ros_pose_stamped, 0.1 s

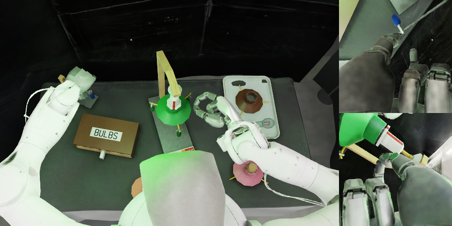R 441 -60 327, 30 89 -33, -92 36 14, 0, tips -40 -91 190, -40 -95 189, -26 -78 97, -6 -80 91, 13 -86 81. L 606 349 170, 31 21 -93, 93 -28 25, 27, tips -45 78 195, -45 114 195, -25 79 97, -4 81 92, 15 86 82. Camera 48 38 1169, 40 -2 -92, -3 -100 0
right_pose: {position: {x: 0.4412, y: -0.0600, z: 0.3274}, orientation: {x: -0.426, y: 0.697, z: 0.369, w: 0.443}}
right_gripper: {position: 0.0000}
right_thumb: {thumb_x: -0.0398, thumb_y: -0.0907, thumb_z: 0.1905}
right_index: {index_x: -0.0395, index_y: -0.0946, index_z: 0.1894}
right_middle: {middle_x: -0.0257, middle_y: -0.0776, middle_z: 0.0966}
right_ring: {ring_x: -0.0056, ring_y: -0.0804, ring_z: 0.0906}
right_little: {little_x: 0.0131, little_y: -0.0863, little_z: 0.0807}
left_pose: {position: {x: 0.6055, y: 0.3489, z: 0.1702}, orientation: {x: 0.777, y: 0.599, z: 0.192, w: 0.012}}
left_gripper: {position: 0.0272}
left_thumb: {thumb_x: -0.0453, thumb_y: 0.0784, thumb_z: 0.1946}
left_index: {index_x: -0.0446, index_y: 0.1139, index_z: 0.1947}
left_middle: {middle_x: -0.0249, middle_y: 0.0786, middle_z: 0.0972}
left_ring: {ring_x: -0.0039, ring_y: 0.0808, ring_z: 0.0925}
left_little: {little_x: 0.0148, little_y: 0.0856, little_z: 0.0820}

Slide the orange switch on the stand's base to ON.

right_pose: {position: {x: 0.4310, y: -0.0738, z: 0.2719}, orientation: {x: -0.495, y: 0.682, z: 0.324, w: 0.429}}
right_thumb: {thumb_x: -0.0399, thumb_y: -0.0905, thumb_z: 0.1906}
right_middle: {middle_x: -0.0256, middle_y: -0.0775, middle_z: 0.0967}
right_little: {little_x: 0.0130, little_y: -0.0865, little_z: 0.0805}
left_pose: {position: {x: 0.6056, y: 0.3489, z: 0.1703}, orientation: {x: 0.778, y: 0.599, z: 0.191, w: 0.012}}
left_gripper: {position: 0.0296}
left_thumb: {thumb_x: -0.0450, thumb_y: 0.0790, thumb_z: 0.1944}
left_index: {index_x: -0.0444, index_y: 0.1134, index_z: 0.1945}
left_middle: {middle_x: -0.0248, middle_y: 0.0785, middle_z: 0.0973}
left_little: {little_x: 0.0147, little_y: 0.0857, little_z: 0.0818}
